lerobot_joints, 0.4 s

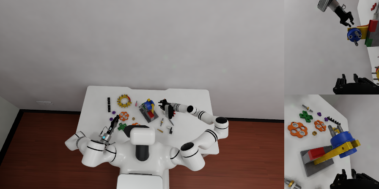R joints 43 68 27 81 -44 14 -120, 452 -119 175, 46 60 -65, 77 9 63, 20. L joints -22 -91 34 -79 84 110 120, 302 195 239, 91 -40 8, 8 -2 -100, 27. Camera -157 -18 1373, 50 3 -87, 4 -100 -2
{"right_j1.pos": 43.3, "right_j2.pos": 67.7, "right_j3.pos": 27.3, "right_j4.pos": 80.8, "right_j5.pos": -43.9, "right_j6.pos": 14.3, "right_j7.pos": -119.7, "right_grip.pos": 32, "left_j1.pos": -22.4, "left_j2.pos": -91.4, "left_j3.pos": 34.5, "left_j4.pos": -79.1, "left_j5.pos": 84.1, "left_j6.pos": 110.2, "left_j7.pos": 120.4, "left_grip.pos": 44}

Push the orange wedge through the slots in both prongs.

{"right_j1.pos": 45.0, "right_j2.pos": 69.5, "right_j3.pos": 18.7, "right_j4.pos": 82.5, "right_j5.pos": -38.4, "right_j6.pos": 1.1, "right_j7.pos": -108.1, "right_grip.pos": 31, "left_j1.pos": -22.4, "left_j2.pos": -91.4, "left_j3.pos": 34.5, "left_j4.pos": -79.1, "left_j5.pos": 84.1, "left_j6.pos": 110.2, "left_j7.pos": 120.4, "left_grip.pos": 44}
